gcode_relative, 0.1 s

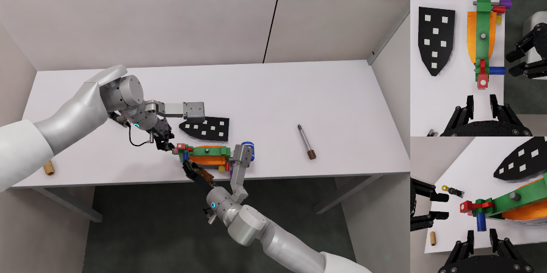R 452 44 118, 75 51 -42, 5 -68 -74, 25. L 507 99 161, 7 -28 -96, -100 -7 -5, 26. Camera 147 -7 867, 47 1 -88, 0 -100 -1

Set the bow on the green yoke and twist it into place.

T1 G91 G1 X0.0 Y0.0 Z0.0 A0.0 B0.0 C0.0 S24.9
T2 G91 G1 X10.2 Y23.3 Z-6.0 A-3.2 B0.4 C5.6 S26.1
